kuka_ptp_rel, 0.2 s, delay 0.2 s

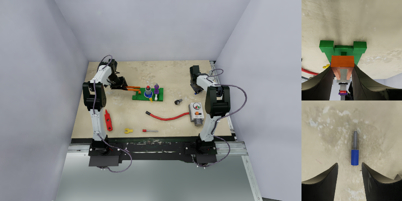R joints 4 113 79 -36 33 63, 427 -349 55, 31 -52 -79, -90 -43 -7, 39. L joints -4 129 110 -70 15 -91, 433 192 81, -1 -26 -97, 100 -7 1, 30. Camera -163 8 966, 48 0 -88, -1 -100 -1

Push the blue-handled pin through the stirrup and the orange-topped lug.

R: PTP_REL {A1 -0.02, A2 -0.02, A3 0.00, A4 0.11, A5 0.08, A6 -0.30}
R: GRIP(39.3)
L: PTP_REL {A1 0.00, A2 0.00, A3 0.05, A4 -0.01, A5 0.02, A6 0.00}
L: GRIP(16.5)
